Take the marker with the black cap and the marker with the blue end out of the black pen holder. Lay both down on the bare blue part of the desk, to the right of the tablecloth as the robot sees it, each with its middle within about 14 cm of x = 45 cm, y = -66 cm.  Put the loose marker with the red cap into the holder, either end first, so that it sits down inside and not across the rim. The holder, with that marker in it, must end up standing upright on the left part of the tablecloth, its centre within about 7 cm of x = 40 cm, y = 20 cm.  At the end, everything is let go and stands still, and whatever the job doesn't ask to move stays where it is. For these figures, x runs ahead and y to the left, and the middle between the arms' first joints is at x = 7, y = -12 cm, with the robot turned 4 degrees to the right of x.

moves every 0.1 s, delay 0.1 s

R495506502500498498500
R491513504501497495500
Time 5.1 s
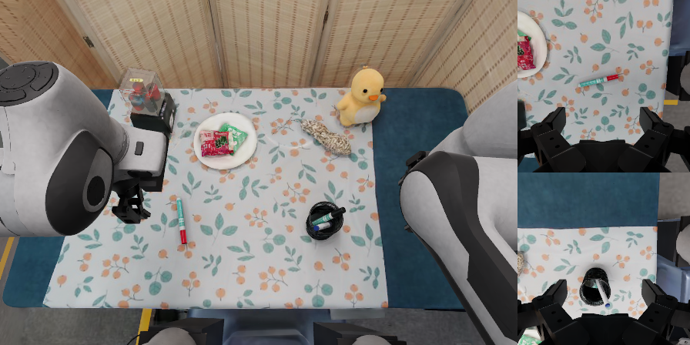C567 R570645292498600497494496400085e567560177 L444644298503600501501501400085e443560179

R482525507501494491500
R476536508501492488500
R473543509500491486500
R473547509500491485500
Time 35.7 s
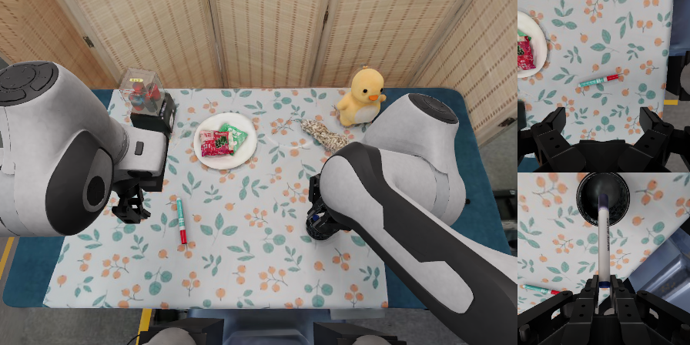C567 R529659290470594481554500416013e572554195 L444644298503600501501501400085e443560179

R548487498503510483490
R550496499503511482490
R552501499504511481490
R548503498504510482490
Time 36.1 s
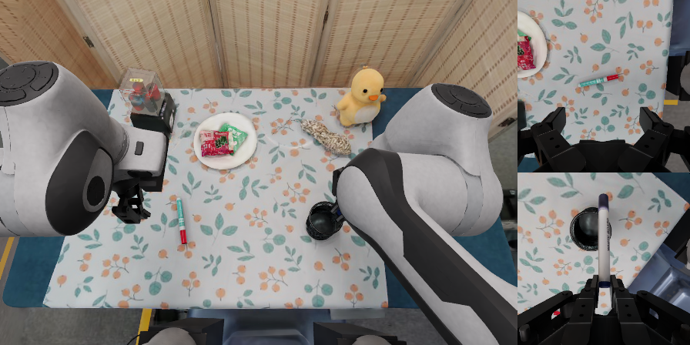C567 R542654292483598487546497411013e570556187 L444644298503600501501501400085e443560179

R547510497505511482490
R547517498506511482490
R544520497506511482490
R545524497506511482490
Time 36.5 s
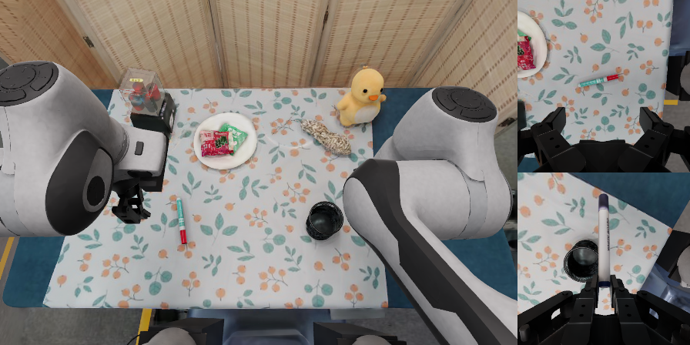C567 R554657293497600491538493408013e567556186 L444644298503600501501501400085e443560179

R545526498507511481490
R543525499507511482490
R544527499506511482490
R545528500506511481490
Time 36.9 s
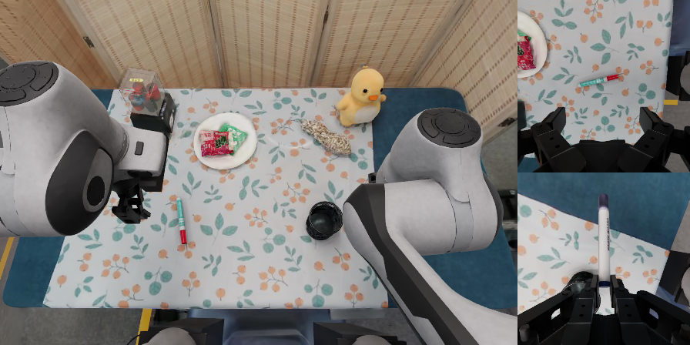C567 R565663294512599497528493404013e563556186 L444644298503600501501501400085e443560179

R543527501505510482490
R543529502505510482490
R543530503505511483490
R541530503505511484490
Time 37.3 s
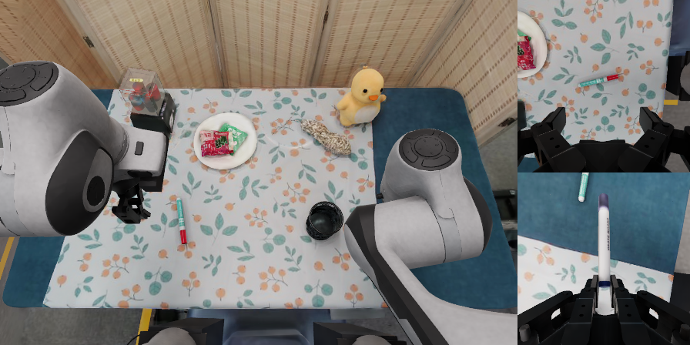C567 R575669295527596500520495402013e559556189 L444644298503600501501501400085e443560179

R541531503504510485490
R541531503504509486490
R540531503503508488490
R540532503502507492490
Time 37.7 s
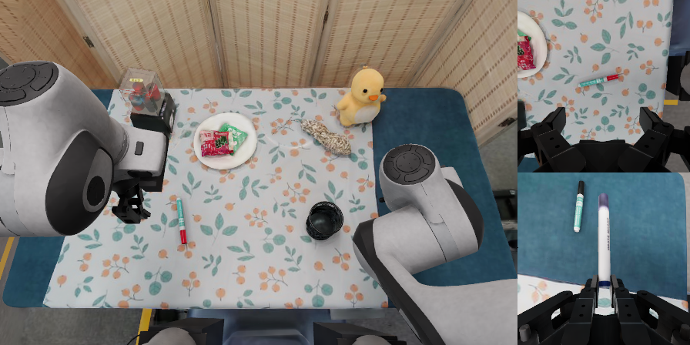C567 R589678297544590502510498400013e555553201 L444644298503600501501501400085e443560179

R540532503502505495490
R540532505501504497490
R529524505501503498490
R528524507501503499490
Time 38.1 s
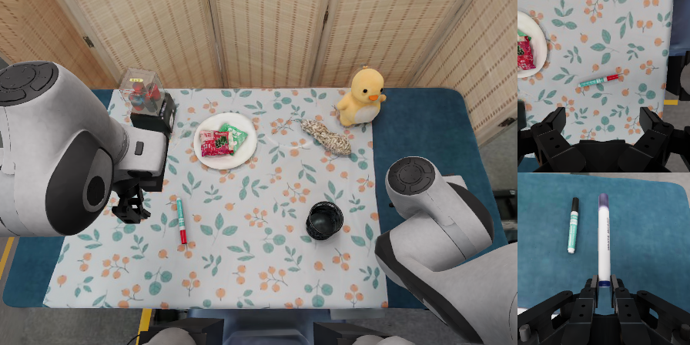C567 R599686298549587502506499400013e557552212 L444644298503600501501501400085e443560179

R530525509
R535528509
R528524507
R526530506
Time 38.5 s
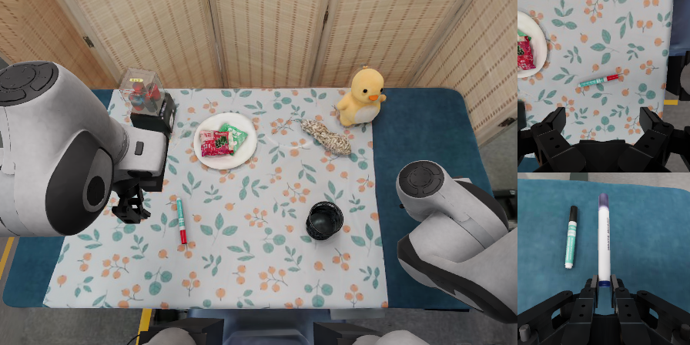C567 R609693299551586502505499400013e566552224 L444644298503600501501501400085e443560179

R525532507
R524533506
R518533504
R512530503
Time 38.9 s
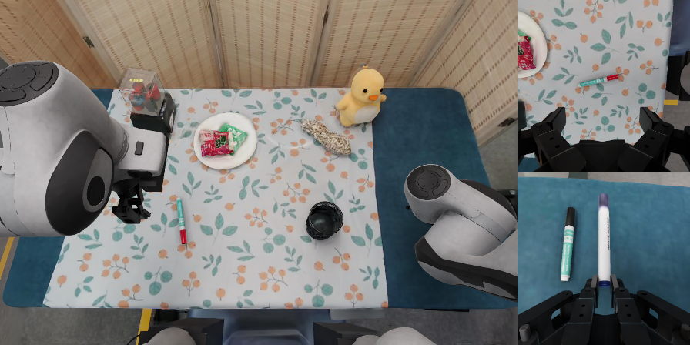C567 R616700301550586502505499400013e577555233 L444644298503600501501501400085e443560179

R508526503
R507520502
R507516502
R508511501
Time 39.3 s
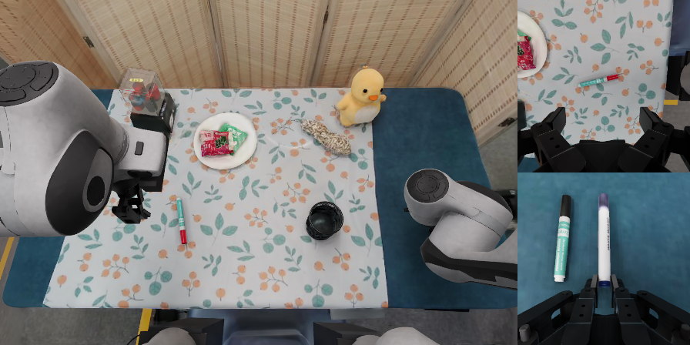C567 R617707301548588502505499400013e584558239 L444644298503600501501501400085e443560179

R508510500
R508510500
R508510500
R507509500
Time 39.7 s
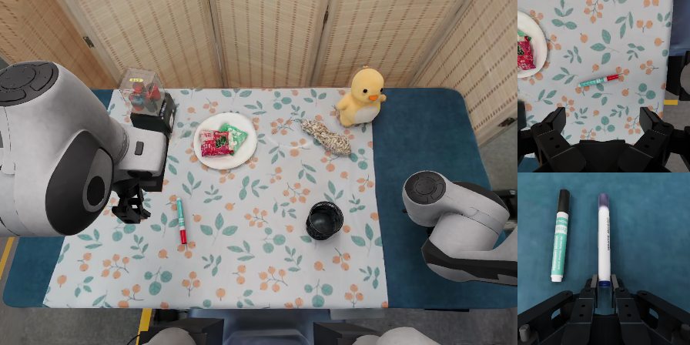C567 R617711301548588502505499400013e587559241 L444644298503600501501501400085e443560179

R507507500
R506505500
R505504499
R505504499
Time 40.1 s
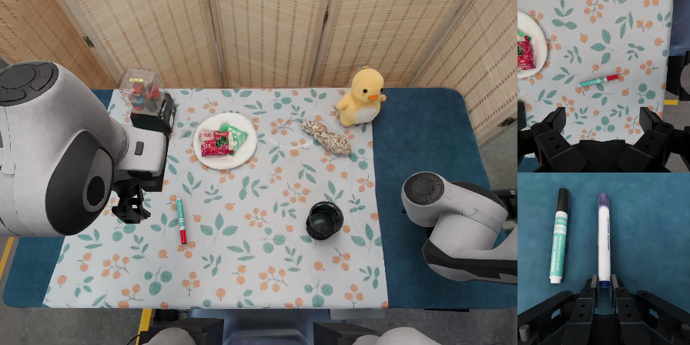C567 R617712301548587502505499400013e589560242 L444644298503600501501501400085e443560179

R505504499
R505504499
R505504499
R505504499
R504503499
R503503500
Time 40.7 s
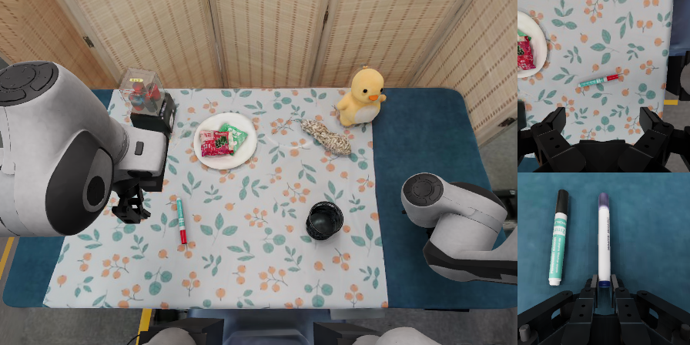C567 R618712301549587502504500400013e589560243 L444644298503600501501501400085e443560179

R501502500
hold
hold
hold
R500501499500500500527 L499504503499503499460
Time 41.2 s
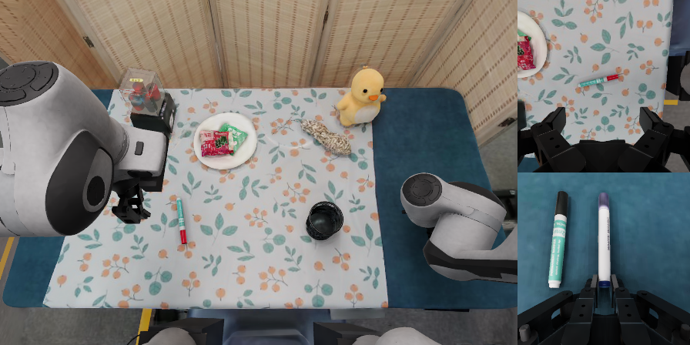C567 R619713302550587502504500400013e590561243 L444644298503600501501501400085e443560179

R500500499500500500527 L498509505499506498460
R500500499500500501527 L497520512497513496460
R500498500500500500516 L495532520495518494471
R500491501 L494542528494523493485
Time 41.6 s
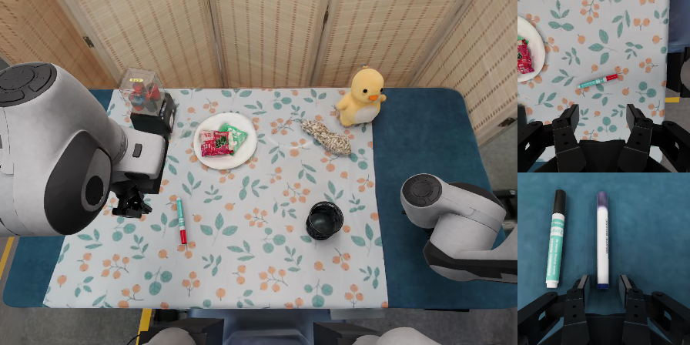C567 R619713301550587501503499400038e590561244 L443646298504600500494500400050e442559181

R500484502 L494548533492525492500
R500469502500500503500 L495548534492525492500
R499454501500500505500 L496544536492524492500
R500451501500498505500 L498532533494518493500
